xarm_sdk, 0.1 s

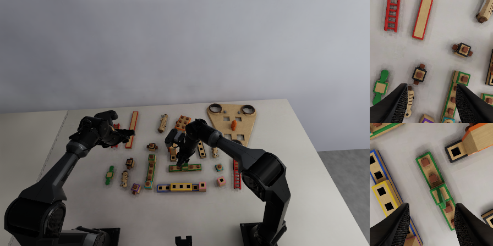R 304 -21 135, 2 25 -97, 89 -44 -9, 46. L 341 237 228, 38 -1 -92, 19 -98 9, 50. Camera -96 -35 887, 62 0 -79, -3 -100 -3
right.set_servo_cartesian([304.5, -20.8, 135.3, -174.4, -13.6, 62.2])
right.set_gripper_position(391)
left.set_servo_cartesian([340.8, 237.3, 228.2, 174.4, -21.8, 12.9])
left.set_gripper_position(425)

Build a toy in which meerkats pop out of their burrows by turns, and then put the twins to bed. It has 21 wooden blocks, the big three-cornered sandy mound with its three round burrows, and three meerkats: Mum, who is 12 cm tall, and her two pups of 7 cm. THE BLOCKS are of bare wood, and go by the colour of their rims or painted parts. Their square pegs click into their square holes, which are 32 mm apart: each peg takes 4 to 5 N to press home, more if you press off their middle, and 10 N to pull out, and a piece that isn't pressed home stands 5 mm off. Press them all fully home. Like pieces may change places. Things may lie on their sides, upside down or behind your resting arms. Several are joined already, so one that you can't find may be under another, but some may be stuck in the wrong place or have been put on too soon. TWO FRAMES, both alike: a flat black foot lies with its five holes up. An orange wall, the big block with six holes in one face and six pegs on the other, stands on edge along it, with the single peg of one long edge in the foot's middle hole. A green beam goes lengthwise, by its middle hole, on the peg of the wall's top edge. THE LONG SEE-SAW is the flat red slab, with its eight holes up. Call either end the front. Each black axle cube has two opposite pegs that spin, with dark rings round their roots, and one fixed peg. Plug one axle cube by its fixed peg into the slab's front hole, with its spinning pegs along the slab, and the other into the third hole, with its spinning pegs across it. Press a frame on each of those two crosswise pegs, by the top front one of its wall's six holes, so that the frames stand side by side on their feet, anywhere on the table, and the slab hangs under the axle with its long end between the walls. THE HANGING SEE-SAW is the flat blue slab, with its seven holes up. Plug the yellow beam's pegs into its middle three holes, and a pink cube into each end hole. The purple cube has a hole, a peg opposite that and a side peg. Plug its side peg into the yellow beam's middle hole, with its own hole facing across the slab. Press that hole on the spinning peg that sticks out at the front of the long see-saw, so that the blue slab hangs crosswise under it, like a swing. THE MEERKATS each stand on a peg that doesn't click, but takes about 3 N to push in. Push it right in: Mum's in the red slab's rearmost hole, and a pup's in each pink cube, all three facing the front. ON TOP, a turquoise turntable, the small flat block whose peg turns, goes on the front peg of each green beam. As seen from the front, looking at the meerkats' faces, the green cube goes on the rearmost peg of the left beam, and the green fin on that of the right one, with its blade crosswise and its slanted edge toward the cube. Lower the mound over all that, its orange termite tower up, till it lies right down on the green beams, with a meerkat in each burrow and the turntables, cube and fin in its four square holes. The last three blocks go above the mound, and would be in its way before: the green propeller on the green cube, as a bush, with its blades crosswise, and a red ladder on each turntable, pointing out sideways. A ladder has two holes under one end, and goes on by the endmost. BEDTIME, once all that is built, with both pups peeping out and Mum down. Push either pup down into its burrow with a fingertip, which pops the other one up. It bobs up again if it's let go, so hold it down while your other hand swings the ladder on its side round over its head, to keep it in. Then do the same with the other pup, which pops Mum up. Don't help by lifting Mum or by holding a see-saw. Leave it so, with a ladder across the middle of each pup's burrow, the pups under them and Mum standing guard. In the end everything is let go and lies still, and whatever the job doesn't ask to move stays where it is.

right.set_servo_cartesian([307.0, -22.5, 120.7, -180.5, -10.0, 75.0])
right.set_gripper_position(387)
left.set_servo_cartesian([340.7, 237.3, 228.0, 174.5, -21.7, 12.9])
left.set_gripper_position(421)
